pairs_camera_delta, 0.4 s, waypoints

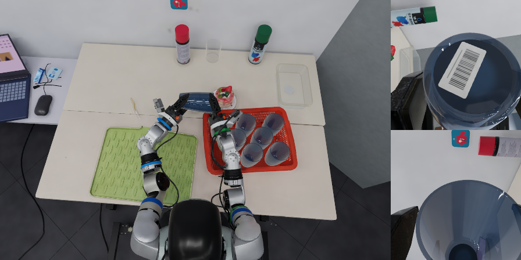R 55 -107 902, -30 -92 26, 1 27 96, 81. L -28 -111 906, 65 -74 19, -1 -25 -97, 64. Camera 1015, 0 -39 -92

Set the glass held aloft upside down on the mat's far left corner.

R: position x=+31 y=+16 z=-5 rotation rx=+0.7 ry=+6.2 rz=-2.9 grip=+1 | L: position x=-36 y=+9 z=+9 rotation rx=+0.9 ry=-7.3 rz=+3.0 grip=-16
